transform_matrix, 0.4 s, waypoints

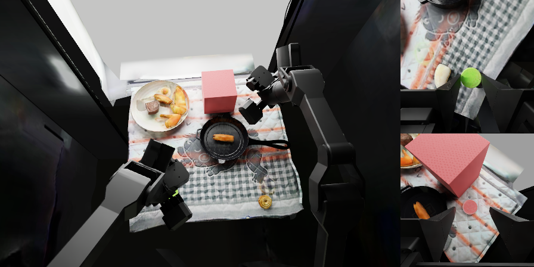R 554 -196 78, 37 32 -87, 66 -75 0, 66. L 296 72 66, 13 -22 -97, -86 -51 0, 37. Camera 150 -5 765, 41 -2 -91, -8 -100 -1
right matrix: 0.655 0.657 0.375 0.554 0.573 -0.754 0.321 -0.196 0.493 0.004 -0.870 0.078; gripper: 0.066
left matrix: 0.496 -0.858 0.135 0.296 -0.830 -0.514 -0.216 0.072 0.254 -0.005 -0.967 0.066; gripper: 0.037

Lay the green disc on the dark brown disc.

right matrix: 0.653 0.659 0.374 0.554 0.575 -0.752 0.321 -0.196 0.493 0.005 -0.870 0.078
left matrix: 0.593 -0.788 0.165 0.264 -0.763 -0.616 -0.197 0.073 0.256 -0.009 -0.967 0.036; gripper: 0.034
